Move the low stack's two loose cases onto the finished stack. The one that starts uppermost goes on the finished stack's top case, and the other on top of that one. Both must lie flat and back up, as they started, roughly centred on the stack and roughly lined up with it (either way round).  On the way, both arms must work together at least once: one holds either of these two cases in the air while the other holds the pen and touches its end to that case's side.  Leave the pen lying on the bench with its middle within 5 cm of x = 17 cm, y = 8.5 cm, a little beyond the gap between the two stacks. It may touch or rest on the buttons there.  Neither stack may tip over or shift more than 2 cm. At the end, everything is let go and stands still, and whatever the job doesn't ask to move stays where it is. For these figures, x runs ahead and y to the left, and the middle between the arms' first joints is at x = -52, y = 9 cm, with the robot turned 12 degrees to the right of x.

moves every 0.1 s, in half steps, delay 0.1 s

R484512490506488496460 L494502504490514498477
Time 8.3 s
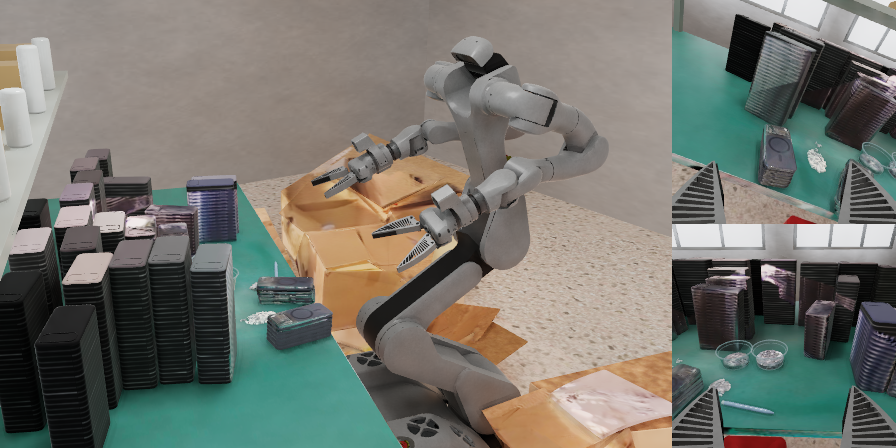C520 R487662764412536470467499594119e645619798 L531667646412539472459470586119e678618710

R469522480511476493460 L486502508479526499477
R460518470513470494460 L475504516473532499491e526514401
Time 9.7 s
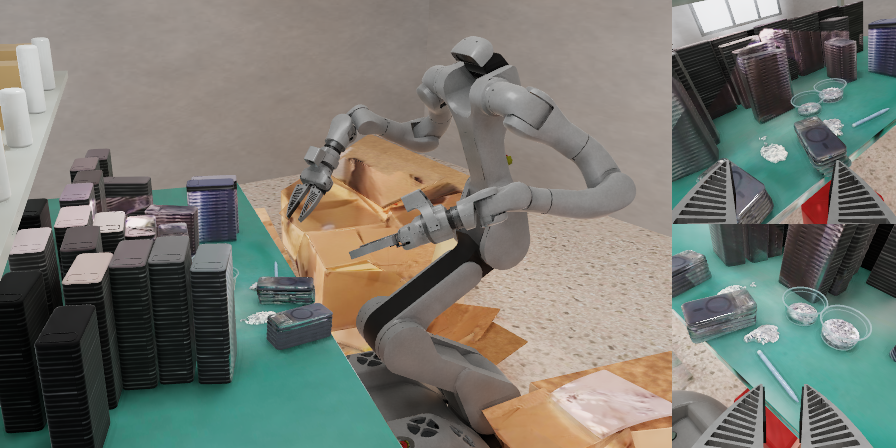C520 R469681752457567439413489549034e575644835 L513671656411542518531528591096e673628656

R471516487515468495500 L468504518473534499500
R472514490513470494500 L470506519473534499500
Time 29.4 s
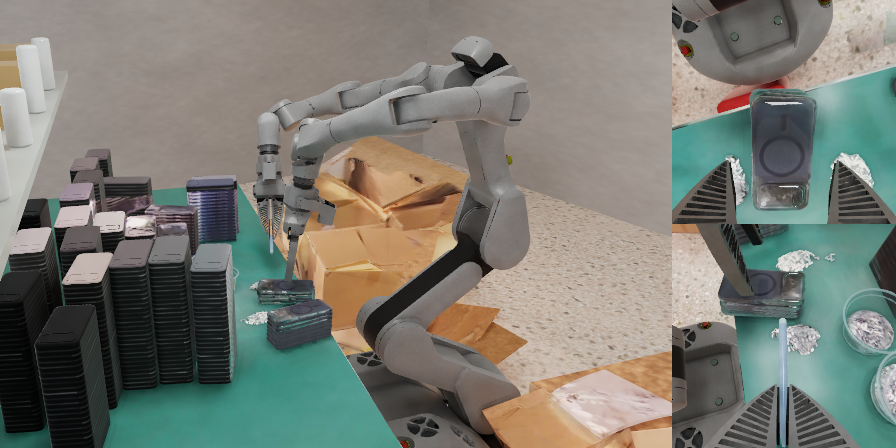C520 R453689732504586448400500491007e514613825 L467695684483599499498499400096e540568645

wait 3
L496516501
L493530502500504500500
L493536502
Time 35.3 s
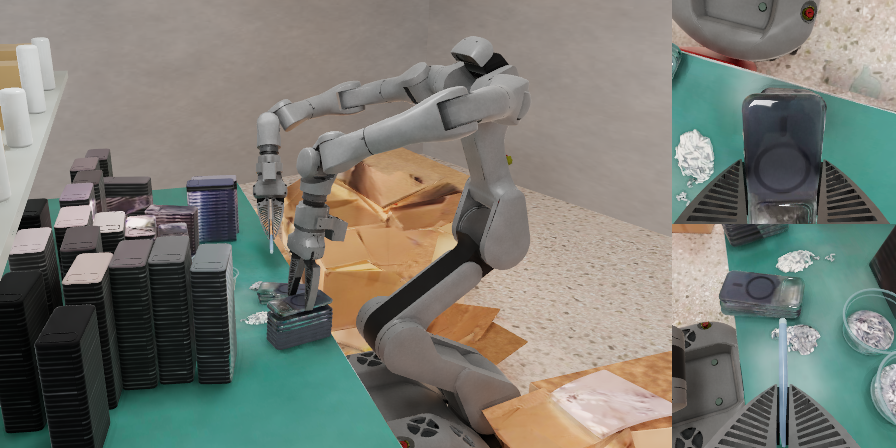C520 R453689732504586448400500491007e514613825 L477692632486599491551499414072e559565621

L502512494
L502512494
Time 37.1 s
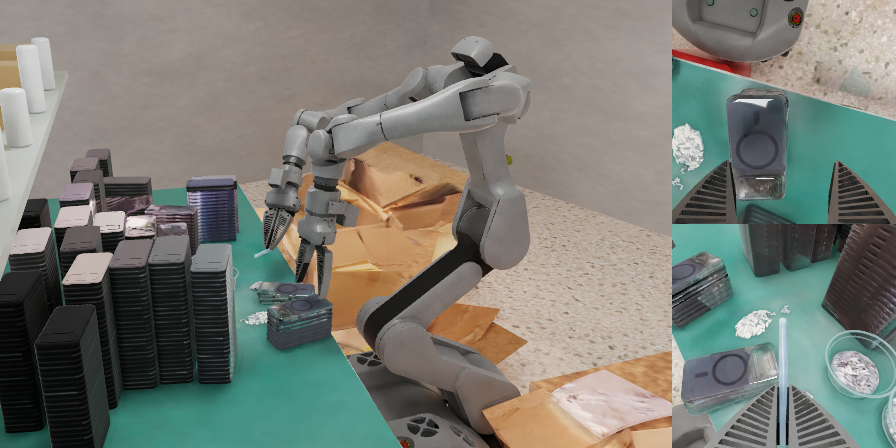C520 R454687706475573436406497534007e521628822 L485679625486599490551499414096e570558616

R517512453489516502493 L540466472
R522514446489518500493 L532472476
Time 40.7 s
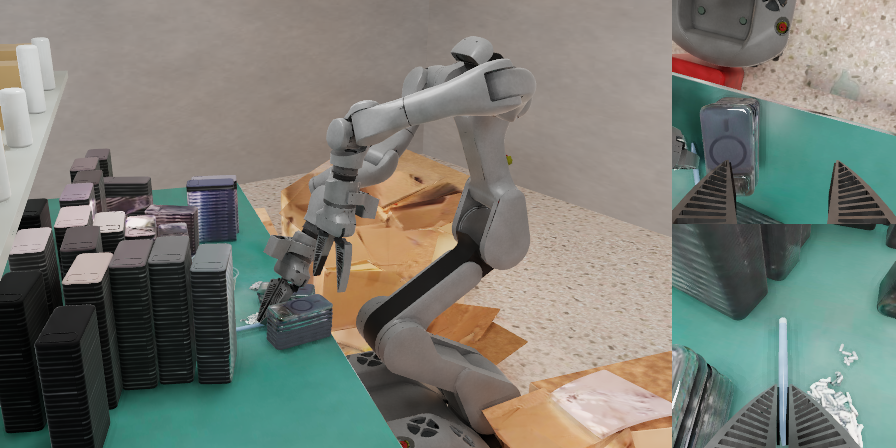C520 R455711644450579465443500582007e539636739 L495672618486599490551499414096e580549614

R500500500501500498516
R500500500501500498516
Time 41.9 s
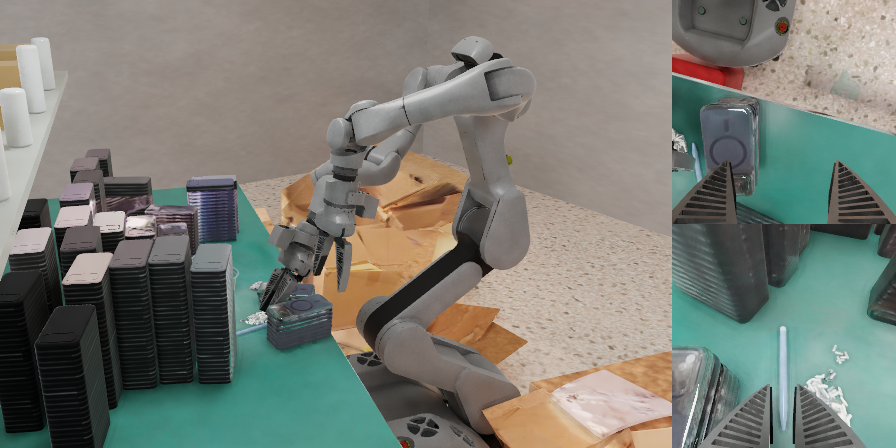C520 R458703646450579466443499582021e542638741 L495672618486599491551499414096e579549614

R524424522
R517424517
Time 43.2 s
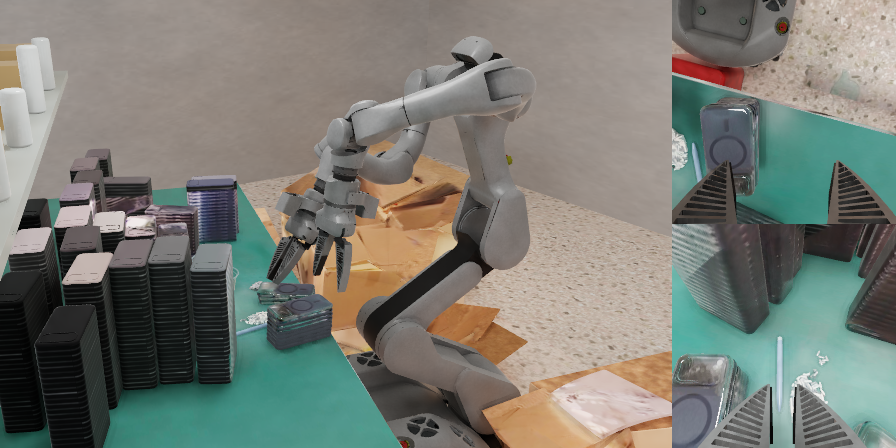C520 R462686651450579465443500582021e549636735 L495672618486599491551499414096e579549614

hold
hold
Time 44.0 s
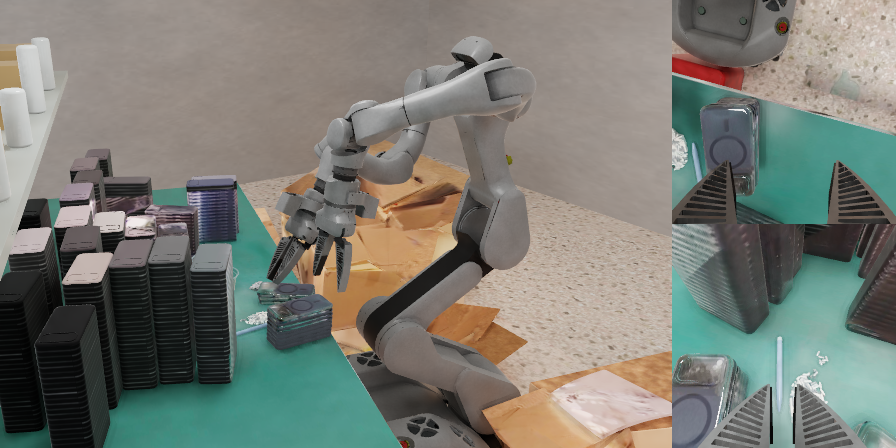C520 R462686651450579465443500582021e549636735 L495672618486599491551499414096e579549614

done
